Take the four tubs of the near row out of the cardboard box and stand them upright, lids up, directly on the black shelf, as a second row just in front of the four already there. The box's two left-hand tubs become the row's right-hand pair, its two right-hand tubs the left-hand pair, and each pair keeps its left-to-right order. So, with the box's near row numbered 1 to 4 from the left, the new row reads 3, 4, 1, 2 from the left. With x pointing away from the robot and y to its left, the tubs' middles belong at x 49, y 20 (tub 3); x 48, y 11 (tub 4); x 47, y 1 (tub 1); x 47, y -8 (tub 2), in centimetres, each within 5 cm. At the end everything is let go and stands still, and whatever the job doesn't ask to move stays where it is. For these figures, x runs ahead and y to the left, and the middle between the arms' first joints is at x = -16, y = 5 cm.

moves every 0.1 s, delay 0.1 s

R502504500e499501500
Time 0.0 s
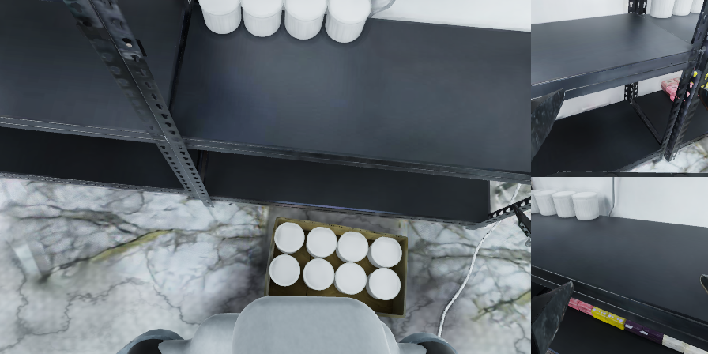C573 R624696302464527589592497538102e614714161 L367697303547526584587498451101e390710179

R506516501498502499500e497502499
R512534501495504499500e493505497
R515550501493505499500e490508496
R516565499491506498500e487510495
R514579496489506498500e484512494
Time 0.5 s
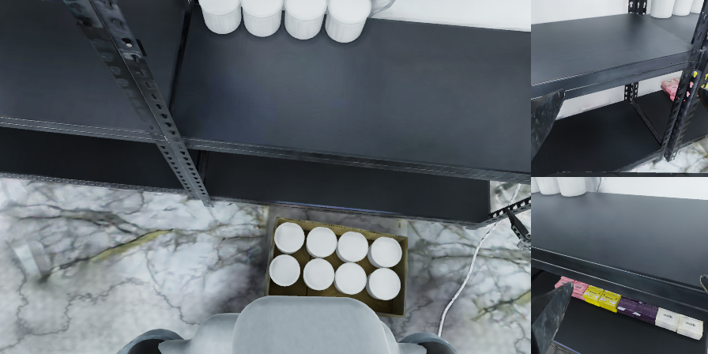C573 R628709302468533589594497535102e612716161 L367697303547526584587498451101e390710179

R508590492487505498500e481514494
R500598487486504498500e479516495
R490603483486502497500e477517495
R477605480486500497500e476517496
R464604478485497498500e476517497
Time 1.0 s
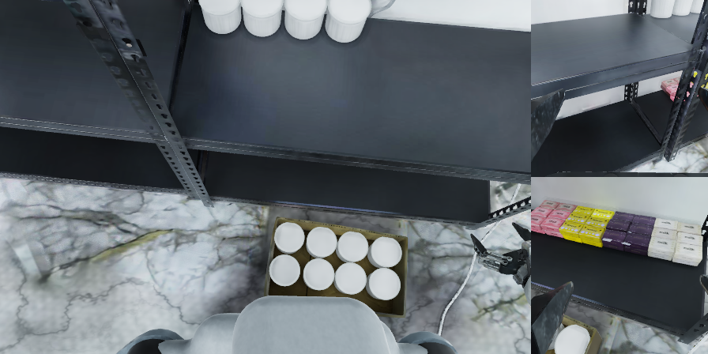C573 R630762295479558579596498527102e601724158 L367697303547526584587498451101e390710179

R452599477486494498500e476517499
R442591477488492498500e474517499
R433581477490490499500e473516500
R427570479492488499500e475515501
R425559482493487499500e476514502
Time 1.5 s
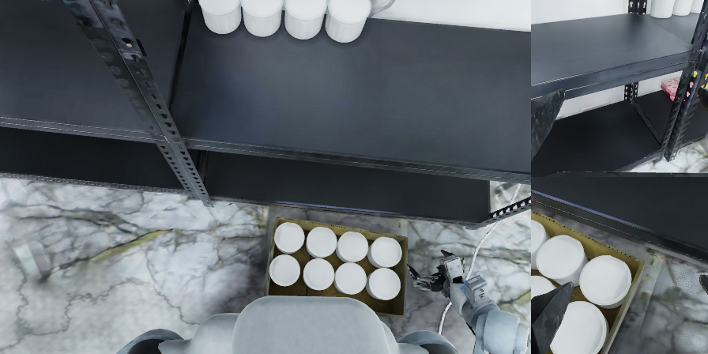C573 R604809284474576560592499540102e588732158 L367697303547526584587498451101e390710179

R425547485495487499500e478513502
R430536489498488499500e480511502
R436527491499489500500e482509502
R447519493499491500500e486508503
R461512496500493500500e490506502
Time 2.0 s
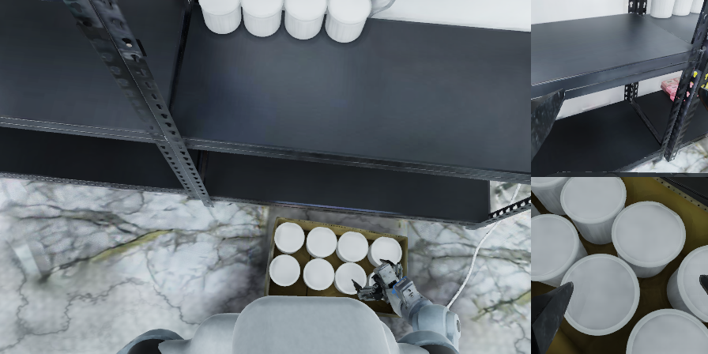C573 R571830278465580548581500559102e578737159 L367697303547526584587498451101e390710179

R476506499500496501500e494504502
R491503500e497502501
hold
hold
hold
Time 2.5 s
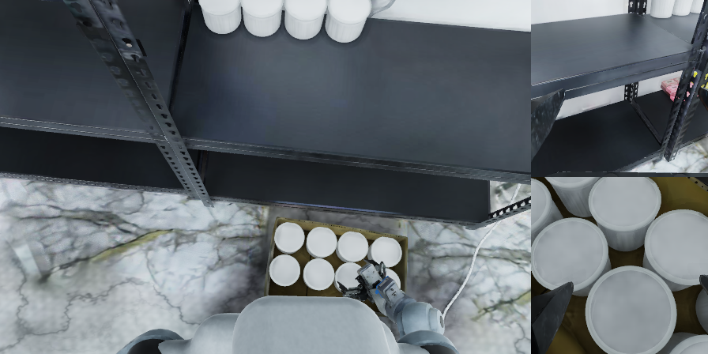C573 R563832278462580546578500563102e576739160 L367697303547526584587498451101e390710179

hold
R501507494500499500500
R502514488500498500500
R503526489e522496502
R502535495e527501509
R500539496
R498524498
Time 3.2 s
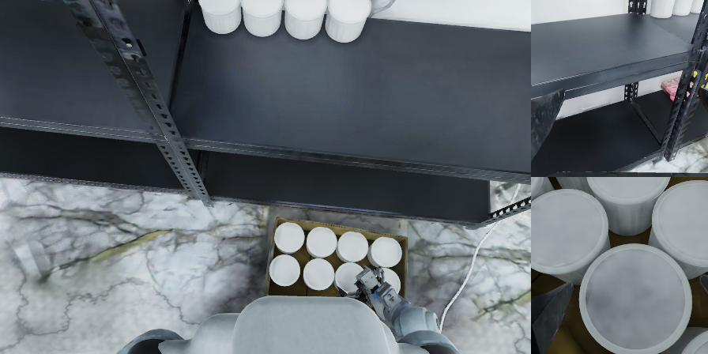C573 R563843275462580546577500564102e582739161 L367697303547526584587498451101e390710179

R500509499500500500460e510500503
R501501500501500499460e511497501
R501500498500499499460
R500501498499500500460
R500501499499500500460
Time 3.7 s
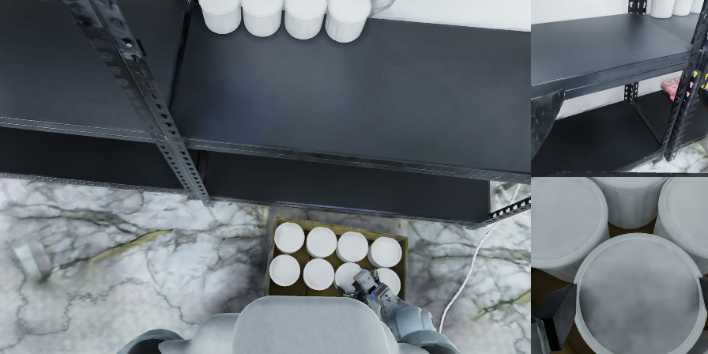C573 R563847275462580546577500564087e585740163 L367697303547526584587498451101e390710179

R501501499500500500460
R501493498
R500486498
R499470499
R499458501e517478488
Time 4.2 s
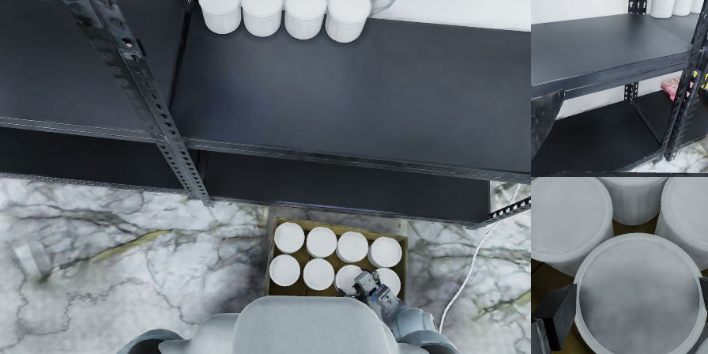C573 R563844273462581545577501564087e587737161 L367697303547526584587498451101e390710179

R499448502501492500490e533475495
R498443501501484500490
R499440506502481500490
R501442508502481500490
R504442514502481499490
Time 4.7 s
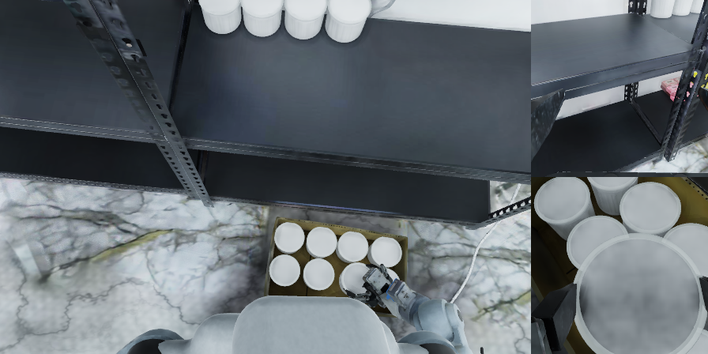C573 R563819272453581535562502579087e603727162 L367697303547526584587498451101e390710179

R506442518502481499490
R505442523503480500490
R504443525502481499490
R496444521502481499490
R486443517503481499490
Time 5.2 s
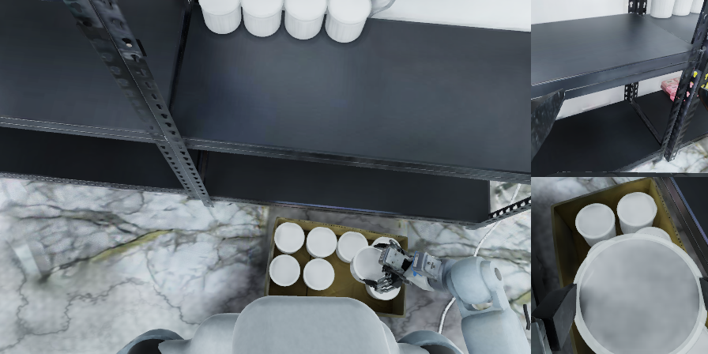C573 R565791280444581517532502595087e625722179 L367697303547526584587498451101e390710179

R480444512502481500490
R477445510502481500490e542462563
R475447507502484499490e539450562
R476450504502486498490
R473449502502488500490
